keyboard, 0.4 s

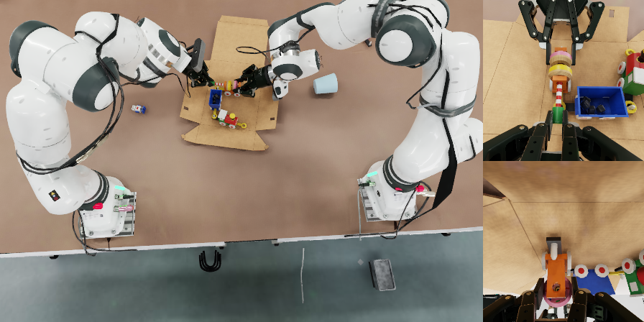R -36 1087 670, -80 59 8, -11 0 -99, 41. L -143 1077 683, 56 82 -6, -11 0 -99, 16. Camera 1139, -1 95 31, 100 1 0

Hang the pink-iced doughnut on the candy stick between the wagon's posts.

L> d17 s2 x16
